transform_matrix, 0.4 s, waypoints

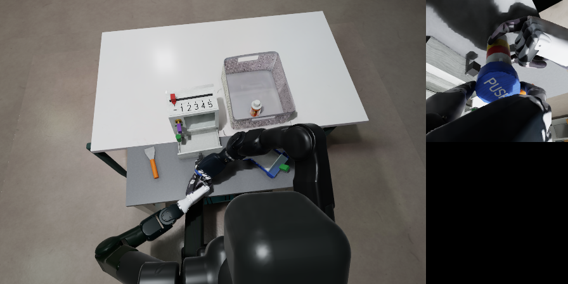R 360 92 120, 27 35 -90, -80 61 0, 59, tips -15 71 175, -16 146 184, -23 96 122, -42 99 120, -60 102 115. L 364 102 33, 98 -10 -15, -10 -100 -1, 44, tips -4 91 170, -6 152 180, 4 105 117, 24 109 118, 42 111 116. Camera 63 58 1043, 40 -1 -91, -8 -100 -2
right matrix: -0.541 -0.796 0.271 0.360 -0.714 0.606 0.351 0.092 -0.444 -0.004 -0.896 0.120; gripper: 0.059; thumb: -0.015 0.071 0.175; index: -0.016 0.146 0.184; middle: -0.023 0.096 0.122; ring: -0.042 0.099 0.120; little: -0.060 0.102 0.115
left matrix: 0.147 -0.098 0.984 0.364 -0.027 -0.995 -0.095 0.102 0.989 -0.012 -0.149 0.033; gripper: 0.044; thumb: -0.004 0.091 0.170; index: -0.006 0.152 0.180; middle: 0.004 0.105 0.117; ring: 0.024 0.109 0.118; little: 0.042 0.111 0.116

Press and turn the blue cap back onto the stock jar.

right matrix: -0.544 -0.796 0.265 0.361 -0.717 0.605 0.346 0.097 -0.436 -0.001 -0.900 0.106; gripper: 0.015; thumb: -0.015 0.070 0.175
left matrix: 0.148 -0.097 0.984 0.364 -0.026 -0.995 -0.095 0.102 0.989 -0.011 -0.150 0.033; gripper: 0.000
